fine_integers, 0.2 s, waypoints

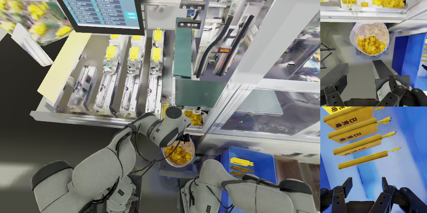R 33 -674 -190, 18 -3 -98, -46 -88 -5, 65. L 238 -92 280, -2 -14 -99, -5 -99 14, 88. Camera -86 3 1206, 52 2 -85, 6 -100 2
3256,-67367,-19030,-30272,7513,-2864,6498,23845,-9239,27986,29966,-815,-172,8795

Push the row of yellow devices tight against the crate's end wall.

3045,-66851,-21014,-31222,2894,-3541,6499,23848,-9240,28004,29978,-803,-188,8794
